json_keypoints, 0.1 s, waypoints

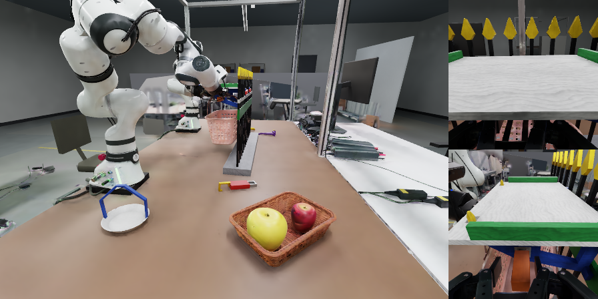R 351 -106 358, 5 89 -46, 100 -3 5, 52. L 334 41 357, 98 -6 -20, -6 -100 0, 44. Camera 556 -1301 454, -14 94 -32, 99 14 0
{"right": {"points": [345.1, -213.0, 412.7, 315.1, -105.3, 356.2, 386.7, -107.5, 359.6]}, "left": {"points": [216.7, 47.5, 380.7, 332.3, 9.2, 356.9, 335.9, 72.6, 356.6]}}

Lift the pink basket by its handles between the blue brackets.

{"right": {"points": [347.8, -216.9, 410.3, 319.9, -108.8, 353.6, 391.5, -112.4, 357.0]}, "left": {"points": [217.7, 46.5, 377.0, 332.7, 4.3, 351.9, 337.0, 74.6, 351.7]}}
